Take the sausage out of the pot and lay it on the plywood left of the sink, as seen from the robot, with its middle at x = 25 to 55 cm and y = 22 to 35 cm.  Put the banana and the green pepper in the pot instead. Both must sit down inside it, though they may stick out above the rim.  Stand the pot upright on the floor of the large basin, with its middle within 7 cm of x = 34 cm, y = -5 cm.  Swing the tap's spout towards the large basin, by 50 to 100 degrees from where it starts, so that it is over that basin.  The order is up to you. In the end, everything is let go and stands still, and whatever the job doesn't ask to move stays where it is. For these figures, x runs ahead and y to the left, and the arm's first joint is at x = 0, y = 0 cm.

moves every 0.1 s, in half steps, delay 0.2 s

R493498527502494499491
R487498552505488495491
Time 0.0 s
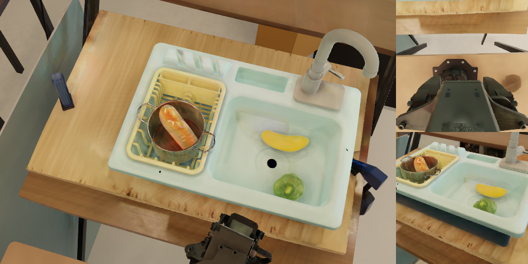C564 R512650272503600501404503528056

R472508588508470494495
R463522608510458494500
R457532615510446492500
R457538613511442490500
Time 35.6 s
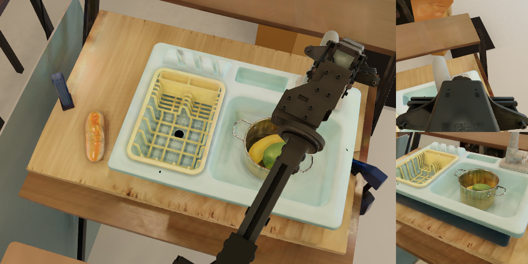C564 R554639343537571560415500552000

R486504507
R488502505
R495502503
hold
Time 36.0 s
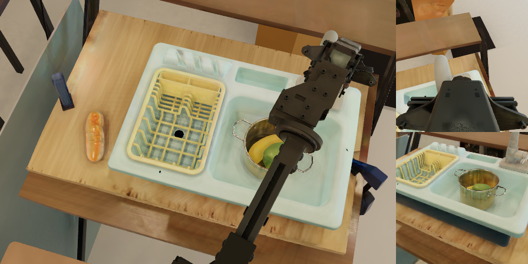C564 R553640344536571560414500552000

hold
hold
R522494477490502506500
R542486455483502510500
R544466424481502512500
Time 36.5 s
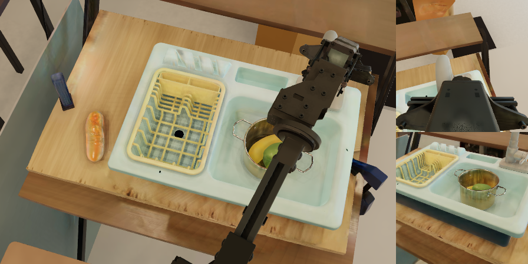C564 R552640343535573558414500551000

R541454401478506513500
R526466414485506509540
R512478437493504504540
R505486462497502503540
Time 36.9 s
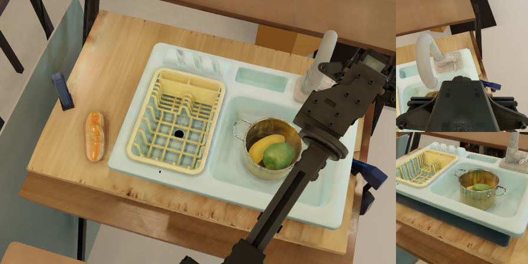C564 R556634328527584547414500550020

R509492482500502500526
R509498490500502500513
R508498492
R508498492
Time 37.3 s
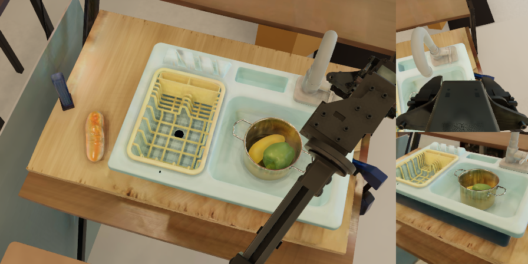C564 R556633325526585546414499551055

R508498492
R506496491
R503500495
hold
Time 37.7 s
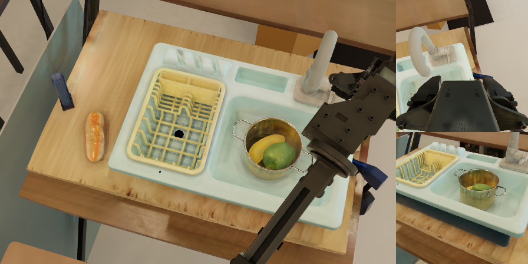C564 R557633324527585546414500551055

hold
hold
hold
hold
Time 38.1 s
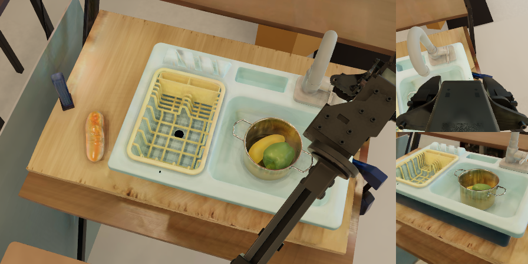C564 R557633324527585546414500551055

hold
hold
hold
hold
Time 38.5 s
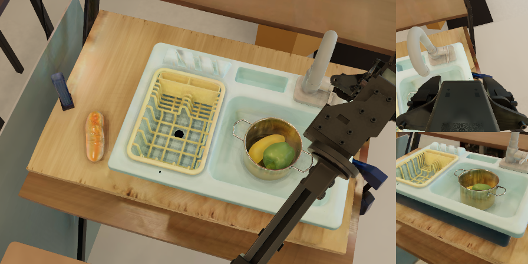C564 R557633324527585546414500551055

hold
hold
hold
hold
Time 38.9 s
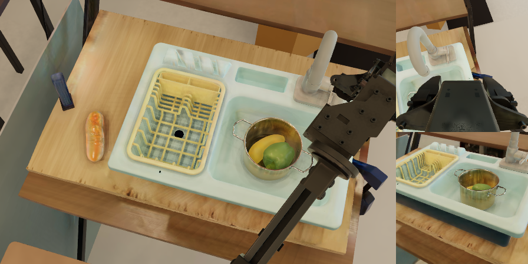C564 R557633324527585546414499551055

done
